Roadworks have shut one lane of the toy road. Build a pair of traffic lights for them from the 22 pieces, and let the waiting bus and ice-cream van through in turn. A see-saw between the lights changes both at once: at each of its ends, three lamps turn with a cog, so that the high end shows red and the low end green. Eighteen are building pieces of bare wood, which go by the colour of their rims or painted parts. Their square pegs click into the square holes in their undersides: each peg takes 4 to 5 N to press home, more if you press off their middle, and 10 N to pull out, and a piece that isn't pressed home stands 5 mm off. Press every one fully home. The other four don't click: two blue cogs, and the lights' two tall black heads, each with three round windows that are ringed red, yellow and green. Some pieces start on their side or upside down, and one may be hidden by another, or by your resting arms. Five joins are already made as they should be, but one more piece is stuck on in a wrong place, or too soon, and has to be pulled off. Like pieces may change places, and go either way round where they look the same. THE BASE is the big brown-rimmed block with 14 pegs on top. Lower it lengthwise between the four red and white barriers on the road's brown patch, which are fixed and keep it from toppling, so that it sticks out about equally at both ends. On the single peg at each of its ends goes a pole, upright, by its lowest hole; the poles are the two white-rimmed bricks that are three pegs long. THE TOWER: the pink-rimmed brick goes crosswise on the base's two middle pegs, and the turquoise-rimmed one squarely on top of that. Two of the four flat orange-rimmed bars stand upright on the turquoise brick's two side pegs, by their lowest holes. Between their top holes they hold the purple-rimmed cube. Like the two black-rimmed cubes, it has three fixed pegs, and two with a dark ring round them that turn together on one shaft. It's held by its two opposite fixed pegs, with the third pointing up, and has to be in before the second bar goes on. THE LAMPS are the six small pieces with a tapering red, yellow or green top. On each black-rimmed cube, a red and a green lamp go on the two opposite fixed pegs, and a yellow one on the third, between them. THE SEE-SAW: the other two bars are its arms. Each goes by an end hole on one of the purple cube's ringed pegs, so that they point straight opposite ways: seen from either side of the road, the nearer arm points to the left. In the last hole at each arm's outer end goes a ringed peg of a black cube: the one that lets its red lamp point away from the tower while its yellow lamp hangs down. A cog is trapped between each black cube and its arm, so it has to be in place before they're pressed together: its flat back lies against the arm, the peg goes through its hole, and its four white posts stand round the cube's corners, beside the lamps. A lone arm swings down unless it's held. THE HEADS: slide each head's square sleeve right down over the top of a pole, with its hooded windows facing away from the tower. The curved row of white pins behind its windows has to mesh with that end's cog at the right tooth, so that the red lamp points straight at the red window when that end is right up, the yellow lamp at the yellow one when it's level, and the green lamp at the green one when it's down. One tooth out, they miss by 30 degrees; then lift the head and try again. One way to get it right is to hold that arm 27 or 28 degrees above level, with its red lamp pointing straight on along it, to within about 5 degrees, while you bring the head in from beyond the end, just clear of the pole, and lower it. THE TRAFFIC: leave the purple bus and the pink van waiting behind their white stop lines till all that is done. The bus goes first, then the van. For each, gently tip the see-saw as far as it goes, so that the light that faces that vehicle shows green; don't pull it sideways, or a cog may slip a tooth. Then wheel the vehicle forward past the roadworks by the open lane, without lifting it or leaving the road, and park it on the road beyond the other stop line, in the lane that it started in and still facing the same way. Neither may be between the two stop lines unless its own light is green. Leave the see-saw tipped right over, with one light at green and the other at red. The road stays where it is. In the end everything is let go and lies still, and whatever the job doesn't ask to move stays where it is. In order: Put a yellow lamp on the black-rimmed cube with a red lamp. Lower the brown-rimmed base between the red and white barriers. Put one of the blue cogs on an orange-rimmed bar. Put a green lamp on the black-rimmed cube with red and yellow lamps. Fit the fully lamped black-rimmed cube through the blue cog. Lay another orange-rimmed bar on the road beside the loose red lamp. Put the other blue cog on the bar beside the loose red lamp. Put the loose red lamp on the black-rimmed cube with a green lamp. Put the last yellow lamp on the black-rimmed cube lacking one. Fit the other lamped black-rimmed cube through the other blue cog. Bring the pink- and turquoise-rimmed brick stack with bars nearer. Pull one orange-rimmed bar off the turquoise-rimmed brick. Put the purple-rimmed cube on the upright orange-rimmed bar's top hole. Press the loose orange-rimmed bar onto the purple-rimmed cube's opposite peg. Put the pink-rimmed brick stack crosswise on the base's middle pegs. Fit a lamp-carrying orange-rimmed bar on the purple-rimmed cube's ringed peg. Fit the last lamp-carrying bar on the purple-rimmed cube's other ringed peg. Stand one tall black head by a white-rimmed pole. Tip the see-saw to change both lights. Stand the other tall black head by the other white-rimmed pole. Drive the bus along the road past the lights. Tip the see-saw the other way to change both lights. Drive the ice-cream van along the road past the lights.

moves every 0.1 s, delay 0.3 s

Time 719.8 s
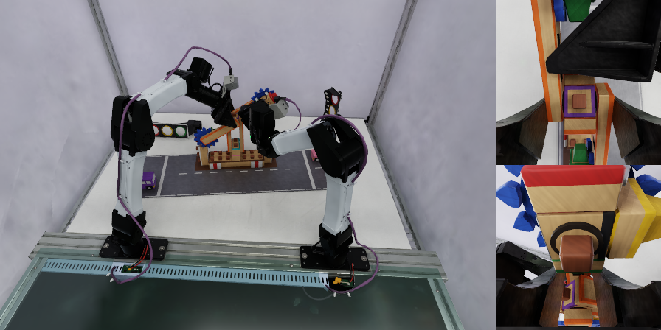C544 R500646478496502600553585500031 L492654471586551503504500400067

L500498500
L500498500
L500498500
L499498500
L499498500500500500522
R500500500 L500498500500500500522
L496495500500500500521
L492492499
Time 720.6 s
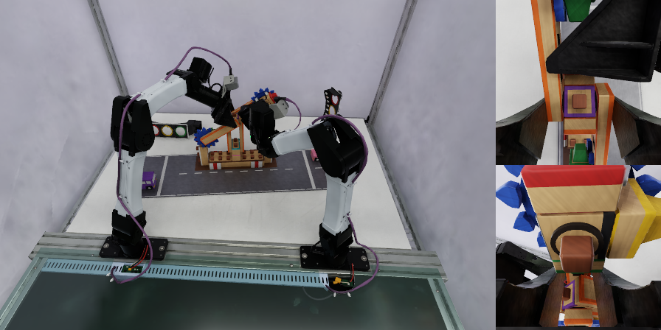C544 R500646478496503600553585500031 L492654471586551503504500400067

L483486498
L475480497
L470472499501500499500
L470465500503500498500
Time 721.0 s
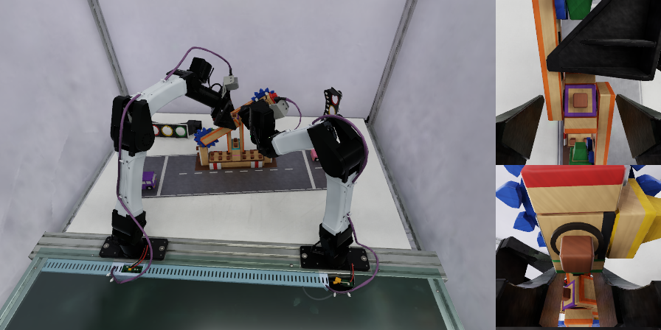C544 R500646478496503600552585500031 L491654471585552503504499400087

R500500500501500502490 L474462498503499498500
R501501500500500504490 L476463496502498498500
R502504501500500509490 L472465495500494499500
R503506501500499515490 L465466496499491499500
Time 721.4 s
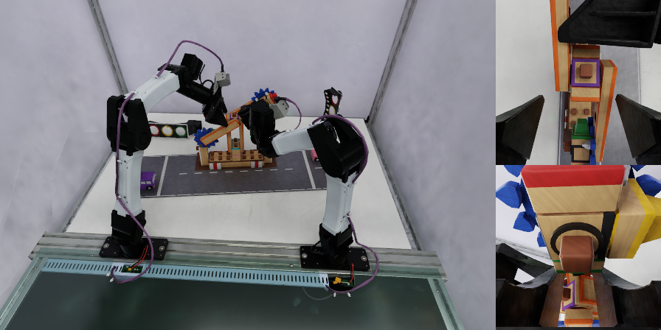C544 R500646478496503600552585500031 L483651472584554506508499400087

R504508501500499518490 L458468496499487500473
R504508502500499520490 L454469496499484501473
R502508502500498517490 L461475496499486501480
R500507503500498514490 L461483493497485502500
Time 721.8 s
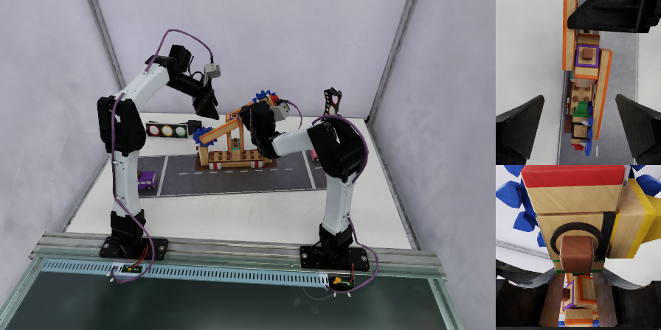C544 R500647477496503600546589499031 L475643472583554512514500401084

R500506504500499512490 L460492492494484502500
R500505504500499510490 L460498492492484502500
R499504504501499508490 L456498491493482502500
R499503505501499506490 L455496489494481502500
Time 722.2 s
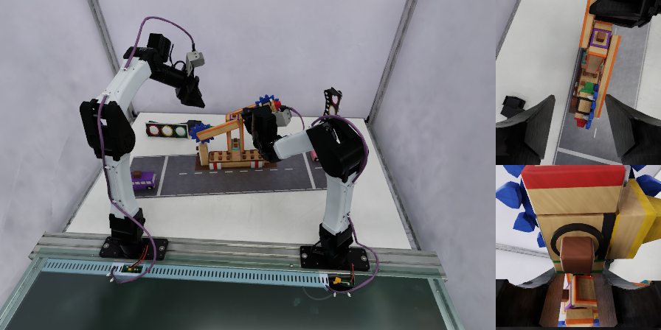C544 R501649477496503600534594499031 L464633472580554525527505404061

R499503505501499505490 L459498488494482501500
R499503505501499504490 L458498487495481501500
R499503505501499504490 L457501486495480501500
R499503505501499504490 L462503488495482501500
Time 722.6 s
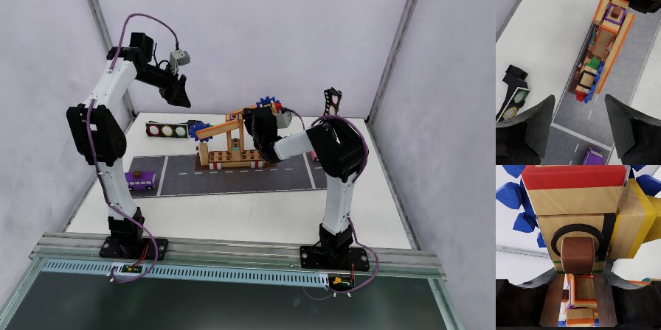C544 R501649476496503600529596498031 L450631469573557538545502411061

R499503505501499504490 L461504488497481500500
R499503505501499504490 L461505487497480500500
R499503505501499504490 L465507489497482500500
R499502505501499504490 L464507489498481500500
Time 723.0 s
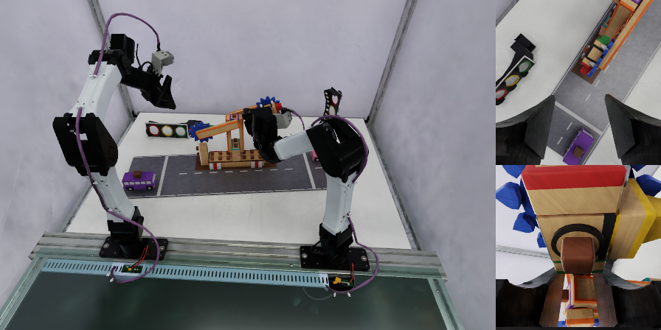C544 R501649476496503600529596498031 L437630464563560549561501421061

R499502504501499503490 L464509488499480500500
R498501503 L467512490498482500500
R498500502 L467514489499481500500
R499500502 L468516490501481500500
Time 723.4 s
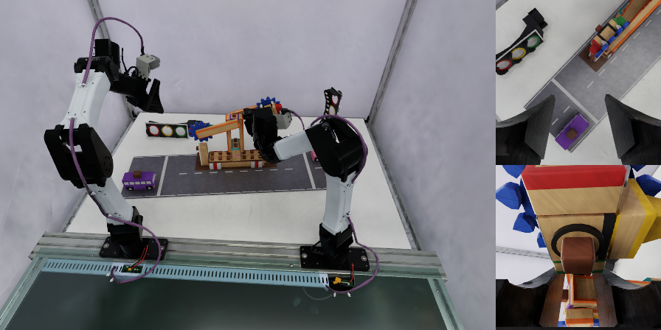C544 R501650477496503600527596498031 L426631458553562559574501433061

R498500502 L470520490500482499500
R498500502 L473519492500484499500
R498500502 L478516498501487499500
R498500502 L481518500501489500500
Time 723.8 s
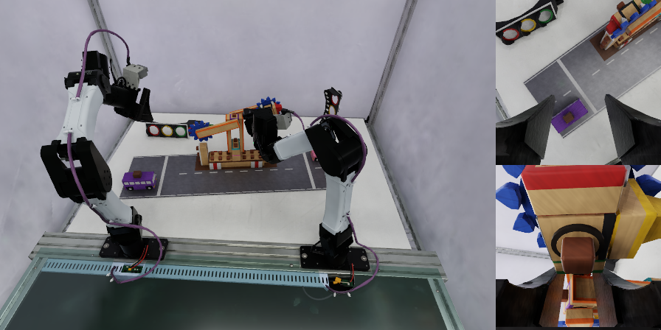C544 R501650477496503600526597498031 L418635453542563566584500446061

R498500502 L484517501500491500500
R498500502 L486513502501492500500
R498500501 L488507504501494499500
L490507505501495499500
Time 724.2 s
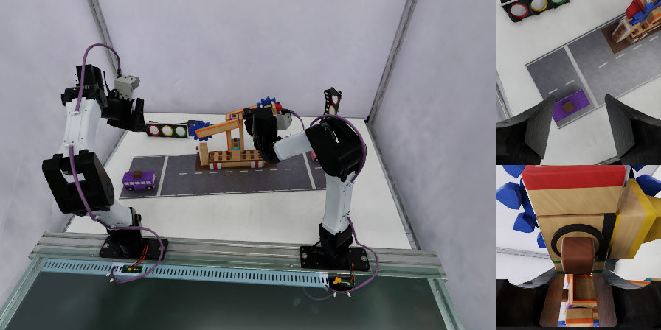C544 R501650477496503600526597498031 L411643448532563571591500459061

L491507505501496499500
L493509504501497499500
L493510504500497499500
L492509504501497499500
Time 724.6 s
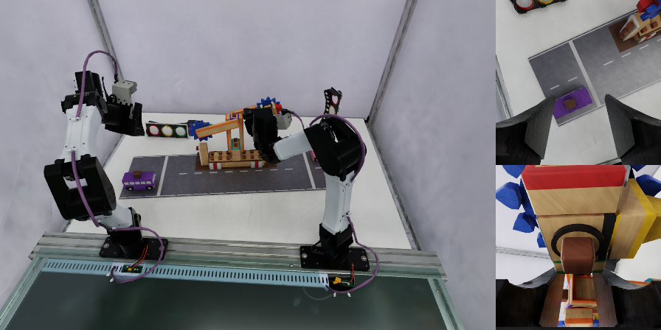C544 R501650478495503600525597499031 L409645447528563573593501464061

L493506505501497500500
L494504505
L495501506
L496501507
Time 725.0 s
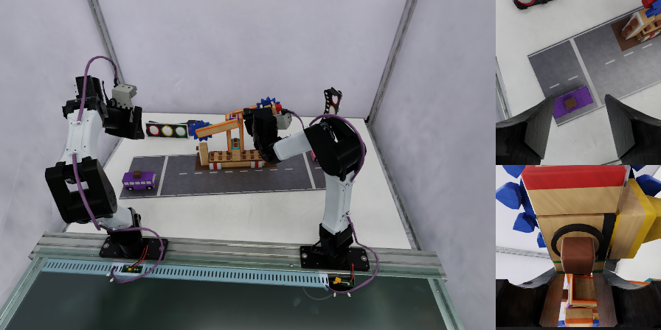C544 R501650478495502600525597499031 L408648446526563573594500466061

L496502506
L497502506
L497502505
L497502505
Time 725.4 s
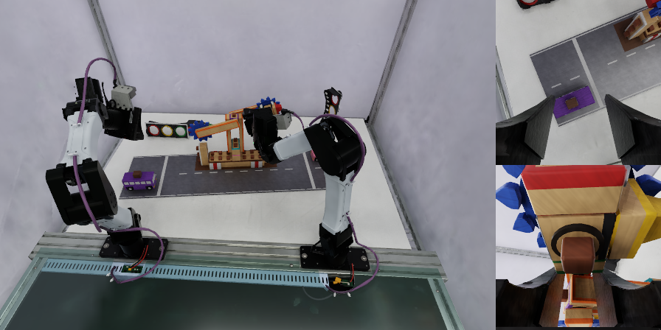C544 R501650478495502600525597499031 L407648446525562574594501467061

L497502505
L497502505
L497502505
L497503505
L497503505
L498503504
L499502502
L500501502
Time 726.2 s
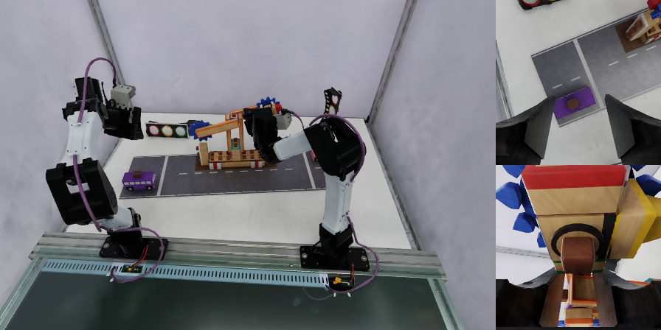C544 R501650478495502600525597499031 L407648447525562574594502467061

L500502501
L500502501
L500502501
L499502501
L500502501
L500502501
L500502501
L500502501
L500502501
L500502501
R500500500500500500518 L500500509499500499520
R500500500500500500518 L499499516498499499520
R502500497500500500517 L499496530498498499515
R504502494 L500488541
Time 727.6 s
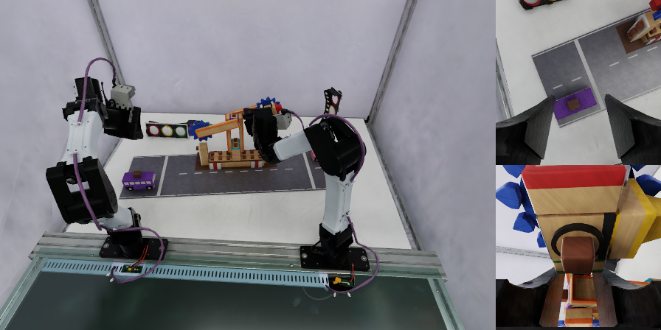C544 R501650478495502600525597499031 L407649447525562574595501468063

R506505493 L501480543503498502500
R509507486498502499500 L503480545504497502500
R512507479497502499500 L503483546503496502500
R514507473497503499500 L504485547503496502500
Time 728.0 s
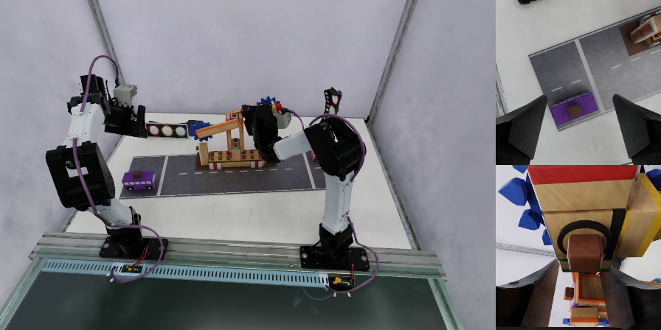C544 R500648477493500600524597502048 L406652453525567570595497470080

R511503472497502498500 L506489549503496502500
R509504474497503497500 L507490549503496502500
R510507477496503496500 L509490547504496502500
R510511480494504493500 L511491548504496502500
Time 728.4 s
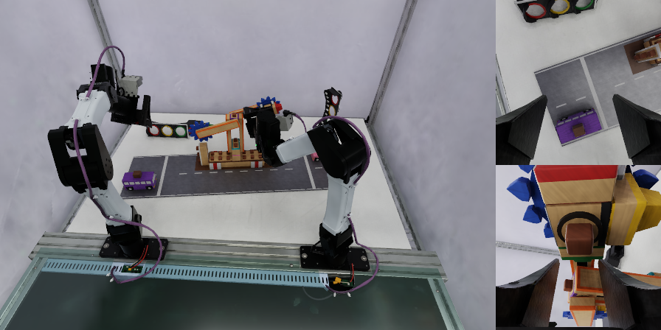C544 R501648473492500600523597502048 L407652468523568570596497472080

R510513482492505490500 L512494548504496502500
R509514485491505489500 L513494547504496502500
R509517485491505487500 L515496547504496502500
R509517486491504486500 L517498546504495502500
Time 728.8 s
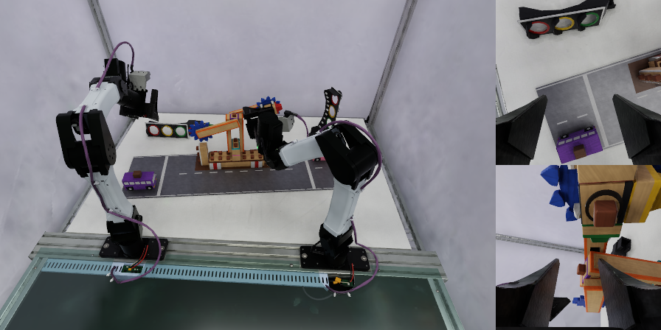C544 R501644468490498599522597505048 L410654481520569569597497475080

R509516486491504485500 L518497544505496502500
R509514485491504485500 L520500544505496502500
R509512485491504485500 L521501543505496501500
R509511486492504485500 L521501542505496501500
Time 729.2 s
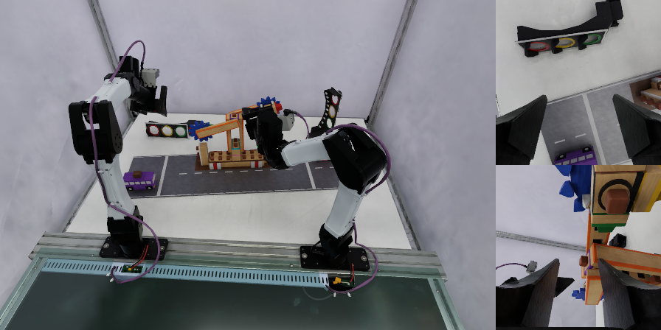C544 R500643464489501599527596502048 L414658493517570569598498478080

R511508485492504484500 L523503541506496501500
R512505484492504484500 L525504540506495501500
R513503483493504483500 L525504538506496501500
R515503481493504481500 L527505538506496501500
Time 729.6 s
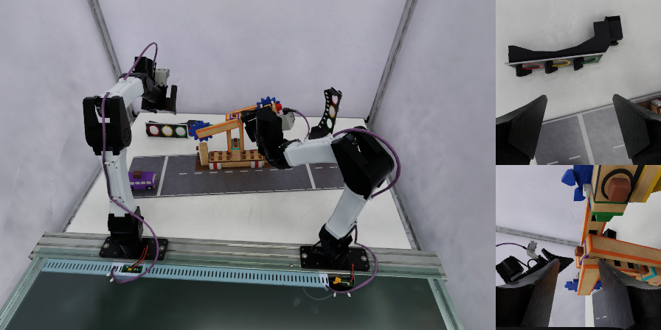C544 R500643461488506599534594499048 L419664503515571569598498480080

R518505479492504479500 L528507537506496501500
R519507479491504478500 L527506535506495501500
R524506476491503475500 L529508533506496501500
R529507474490502472500 L529510533506496500500
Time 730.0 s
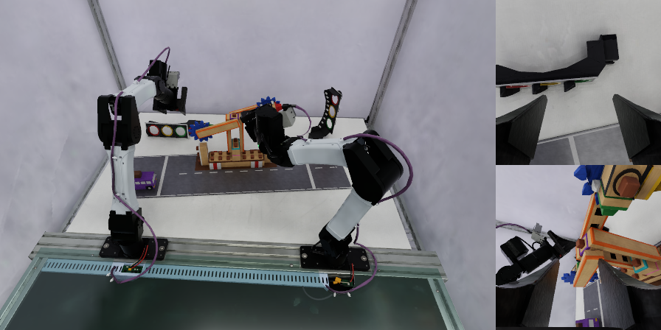C544 R501641456487510599545589496048 L427672514512570570599499484080

R527510478491503475500 L523504527506496500500
R532512478490502473500 L517504523506497500500
R535515477489501470500 L513503520506497500500
R542518476488500466500 L510497519507498500500
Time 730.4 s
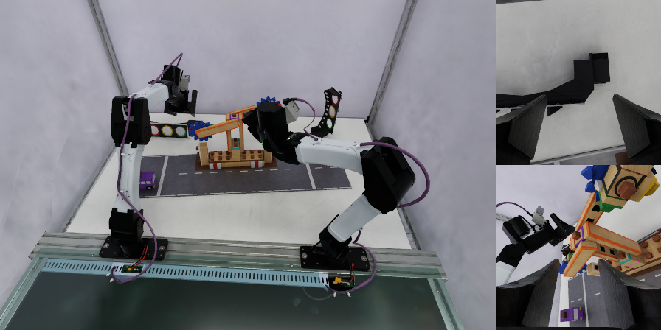C544 R504638450487516598558582494048 L434680522510570571599499486080

R547515476488499466500 L509495518506499500500
R550518479487498465500 L509490513506500501500
R553522481486497465500 L509486511506500501500
R554526483484496465500 L509484509506500501500
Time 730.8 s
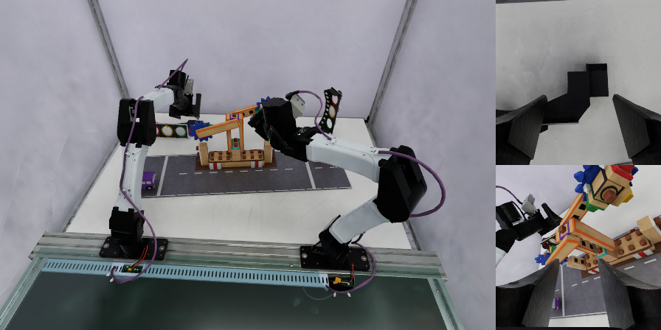C544 R510637444488524596573568492048 L436686525509570571599499489080

R554528482483494465500 L509484508505500501500
R555527483482492467500 L509485507505500500500
R556528483481491468500 L509485507504500500500
R542524485484492475500 L508485507504500500500
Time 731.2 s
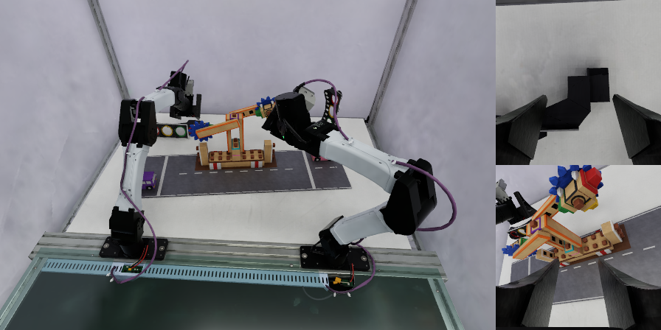C544 R521638441492532594586550490048 L436687526508569572599499489080

R540523485484490478500 L509485507504501501500
R540523485484489480500 L508487506504501501500
R539520487486491482500 L508488506504501501500
R542518487486490484500 L508489505504501501500
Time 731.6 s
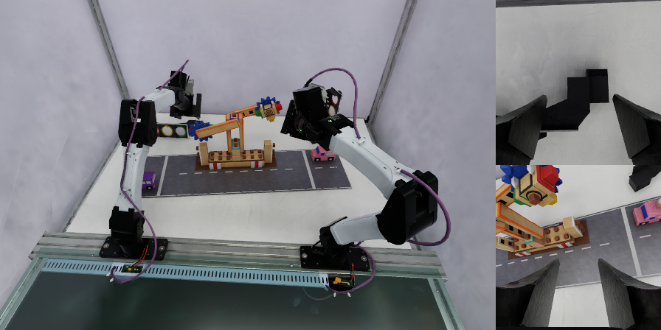C544 R537642439496546589596526491048 L436686527508569572599499489080

R540517486486487485500 L508489505504501501500
R538515487487488487500 L508489505503501501500
R540515488489487489500 L508489504503501501500
R536516488489485491500 L508489504503501501500
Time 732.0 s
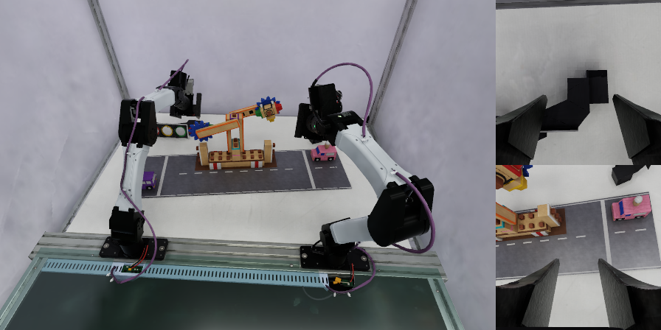C544 R549645438496555583599512496048 L437686527508568572599499489080

R533516488490486493500 L508489504503501501500
R529513488492487494500 L508489504503501501500
R519511488494487496500 L508489504503501501500
R516509488495489497500 L507489504503501501500
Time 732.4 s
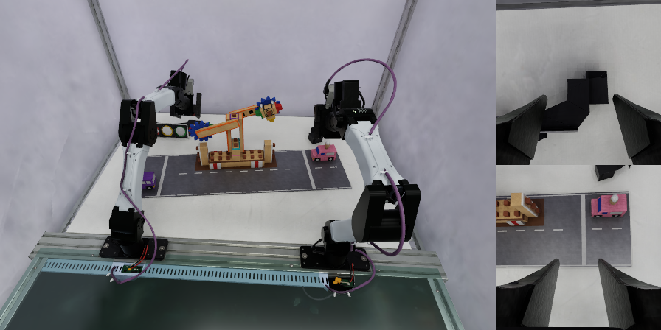C544 R561646438495560580600505502048 L437686527509568573599499489080

R514508489496491498500 L505491504
R511507490495493499500 L501495502
R506508490495494499500 L498498501
R505508490495495500500 L498499501
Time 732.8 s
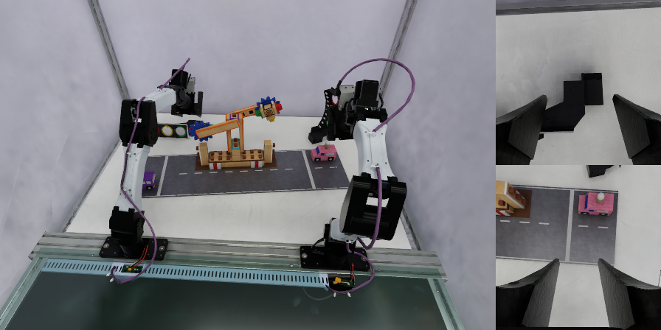C544 R571647437491561579599501511048 L439684528509567574599499488080

R505508489495496500500 L498499501
R507508489495497500500 L498499501
R508508489495498500500 L498499501
R505508490495498501500 L498499501
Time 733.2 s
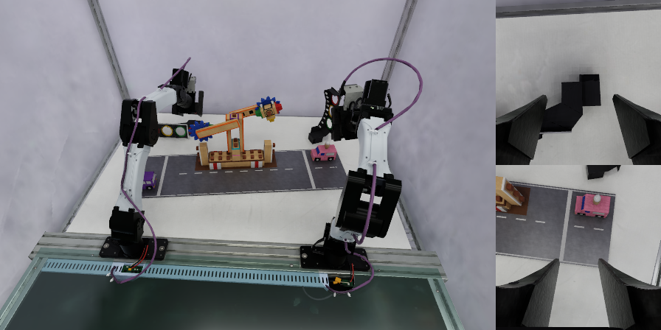C544 R574647437487560579599499516048 L439683528509567574599499488080

R503509490495498501500 L498499501
R500509490494499501500 L499499501
R498509490494499501500 L499498501
R498509490494500501500
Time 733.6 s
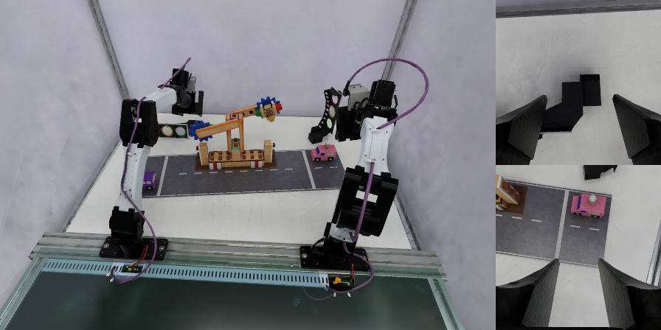C544 R577647437486559579598498518048 L439683528509567574599500488080

R498509490494500502500
R499509490494500502500
R499509490494501501500
R499509490494501501500
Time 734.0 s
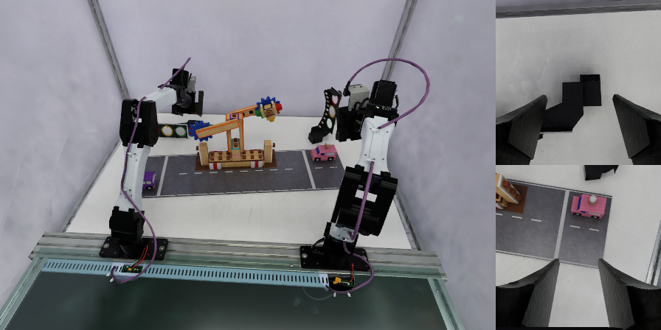C544 R577647437486559579598498519048 L439683528509566574599500489080

R499510490494501501500
R499510490494501501500
R499509490494501501500
R499509490494501501500
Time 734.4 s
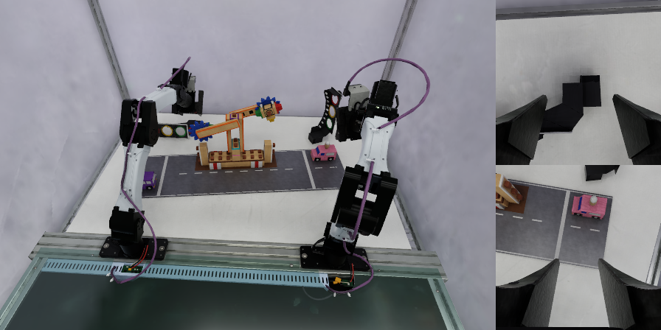C544 R577647437485559579598498520048 L439683528509566575599500489080

R499509490494501501500
R499509490494501501500
R499510490494501501500
R500509491494501501500
R500507493495501501500
R501505494496501500500
R501504495497501500500
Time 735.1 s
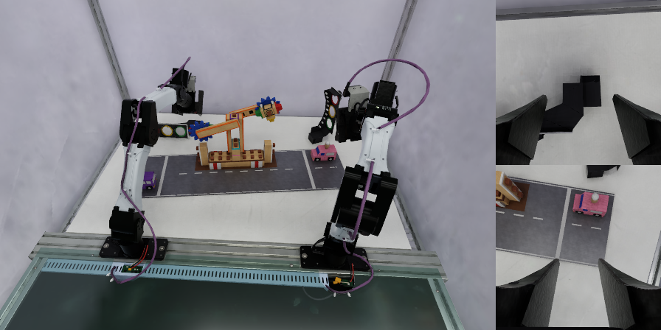C544 R577648436485560578598499520048 L439683528509566575599500488080

R502504496
R502504496
R502504496
R502504496
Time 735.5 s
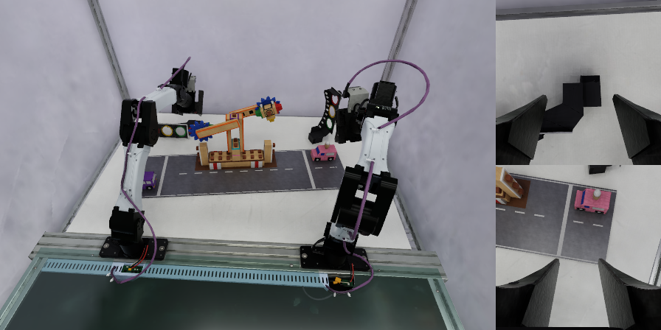C544 R577648435484562577598500520048 L439683528509566575599500488080

R502504496
R502504496
R501503497
R501503498
R501502499
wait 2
L500503501
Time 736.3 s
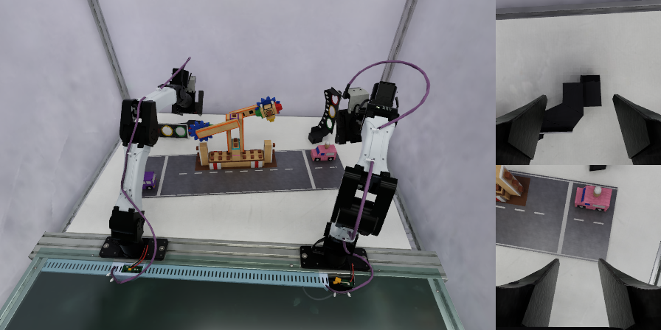C544 R577649435484563576598500520048 L439683528509566574599500488080

L501506502
L502513504500499500500
L503519507
L503520509
L504517510
L504508509503499499500
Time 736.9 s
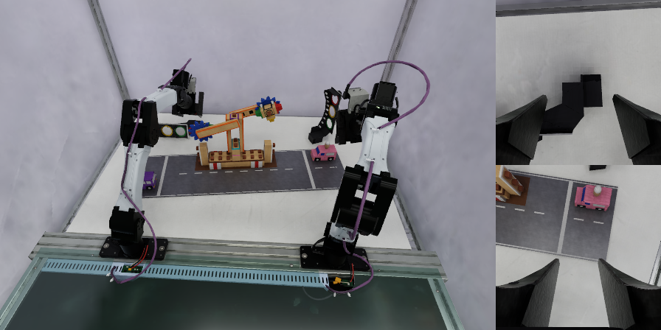C544 R577649434484563576598500520048 L439686528508567573599500489080

L505503510504499499500
L505500510504499499500
L505500510504499499500
L505502509504499499500
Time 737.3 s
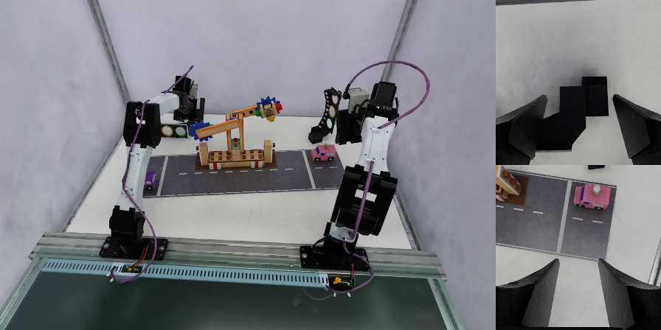C544 R577649434485563576598500519048 L439693529507569572599501489080

L505503509503499498500
L506502508503499498500
L506501508503500498500
L505500506503500498500
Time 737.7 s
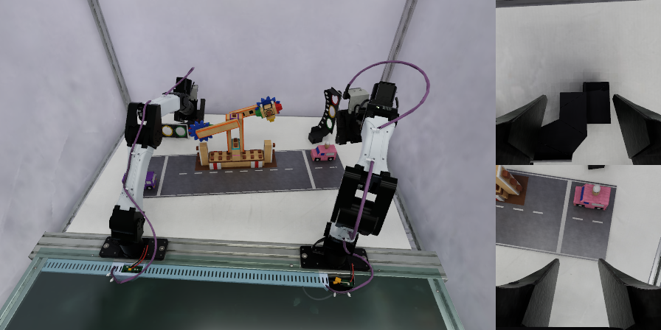C544 R577649434485563576598500519048 L438695531507569572599501490080

L505498506503500498500
L505496506503499498500
L505496505503500498500
L505496505503499498500
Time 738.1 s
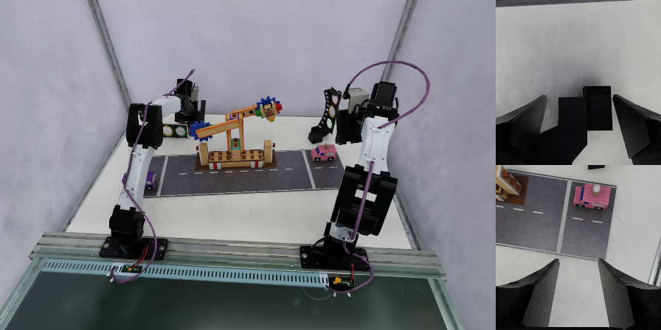C544 R577649434485563576598500519048 L439697531506569572599502490080

L505496504503500498500
L505496504503500498500
L505496504503500498500
L505497503
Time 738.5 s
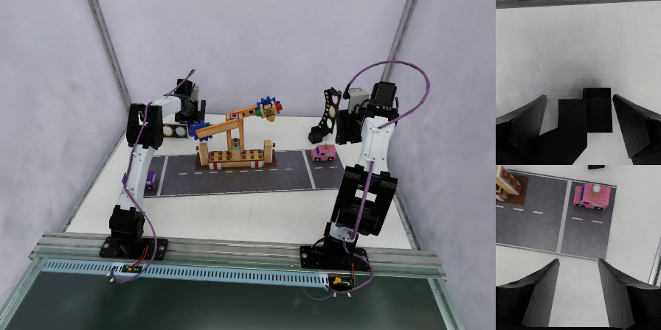C544 R577649434485563576598500519048 L439697532506568573599501490080

L505497503
L504498502
L504499501
L504499500
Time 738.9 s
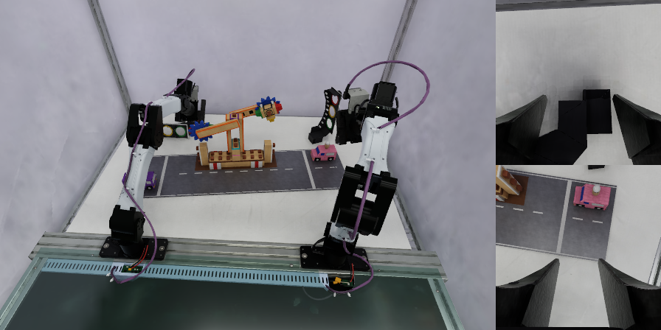C544 R577649434485563576598500519048 L439696533507567574599501490080

L504499500
L504499500
L504500500
L504499500
L504499500
L504499500
L504499500
L504499500
L504500500
L503500499
L502501499
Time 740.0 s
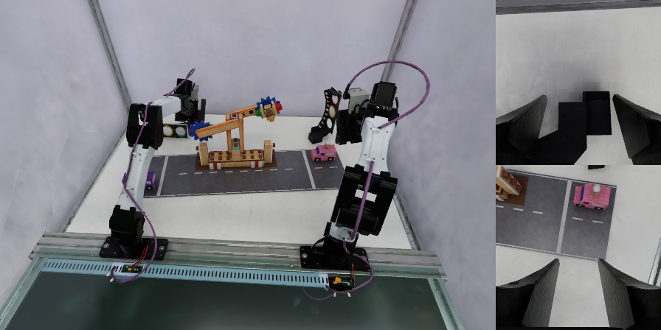C544 R577649434485563576598500519048 L439696533507567574599501490080

L501501498
L501502498
L501502498
L502503497499499500500
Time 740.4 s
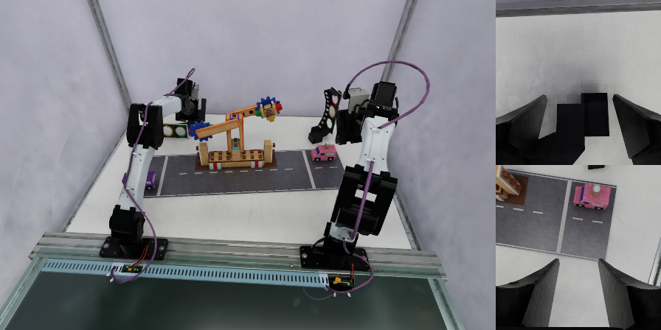C544 R577649434485563576598500519048 L439696533507566575599501490080

L503505495
L503505495
L503505495
L500504496
L498502498
L497502498
L497502498
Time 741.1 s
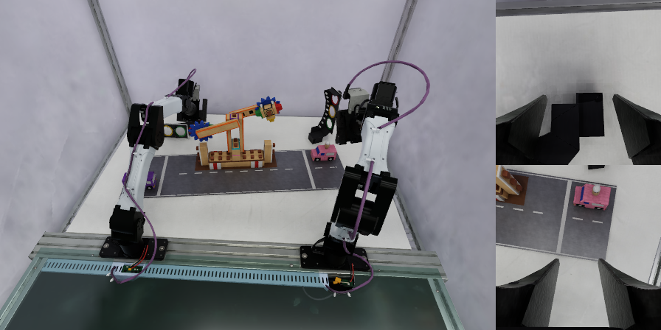C544 R577649434485563576598500519048 L441696533508566575599500490080

L497502498
L497502498
L497502498
L497502498
L498502498
L498502498
L498502498
L499502498
L499502498
L499502498
L499502498
L499502498
L499502498
L499502498
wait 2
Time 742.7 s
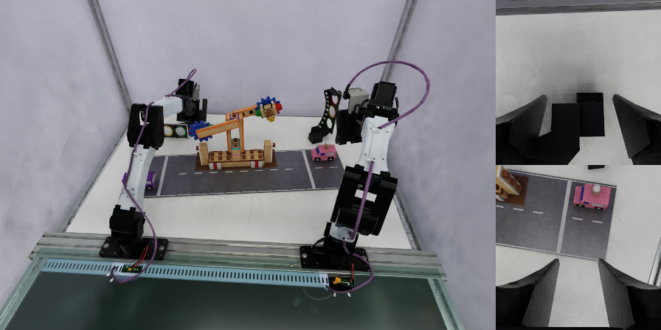C544 R577649434485563576598500519048 L441696533507566575600500490080

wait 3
L499501499500500500460
L499500499500500500460
L500499500500500500460
L501499499500501499460
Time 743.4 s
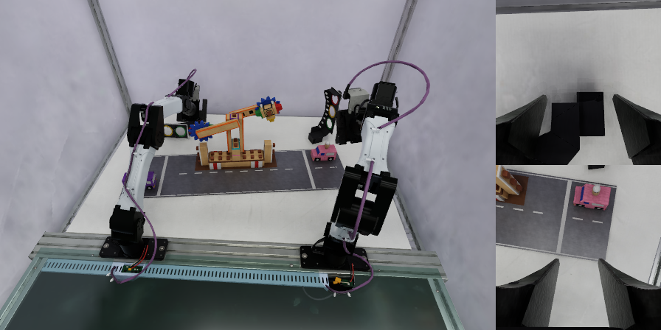C544 R577649434485563576598500519048 L441696533507566574600500490075

L502499499500501499460
L501499499500501499460
L502499499
hold
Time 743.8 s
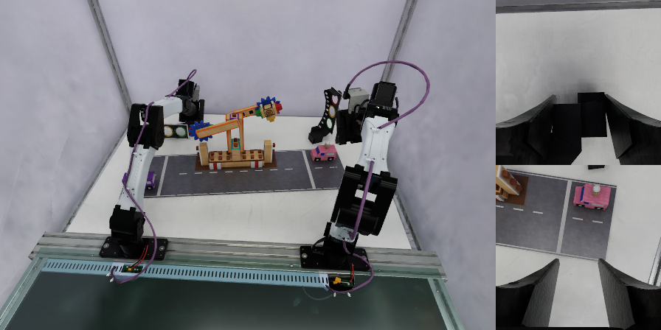C544 R577649434485563576598500519048 L440697533506566575600501491057

L502499499
L502499499
L502499499
L502499499
L502499499
L502499499
L502499499
L503499499
L502499499
L502499499
L502499499
L502499499
